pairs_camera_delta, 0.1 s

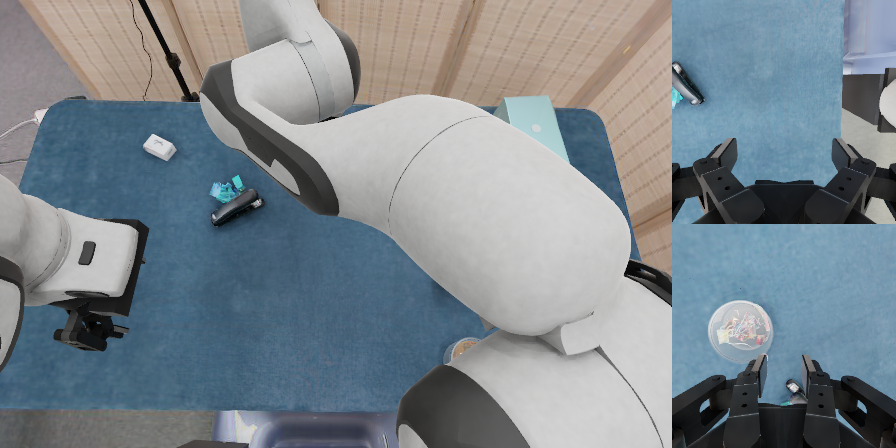R -59 -119 729, 4 46 89, -26 86 -44, 31. L -271 91 524, 2 37 93, -6 93 -37, 85. Camera 831, 1 -36 -93

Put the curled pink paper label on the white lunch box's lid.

R: position x=-24 y=-19 z=+35 rotation rx=-1.2 ry=+1.9 rz=+0.8 grip=+1
